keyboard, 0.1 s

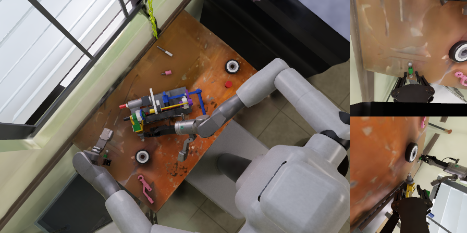R -96 1270 16, -87 49 -9, -42 -82 -38, 48. L -297 1307 -100, 0 100 -1, 94 0 -33, 29. Camera 1330, 1 100 7, 100 -1 0

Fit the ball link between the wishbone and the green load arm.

L> f3
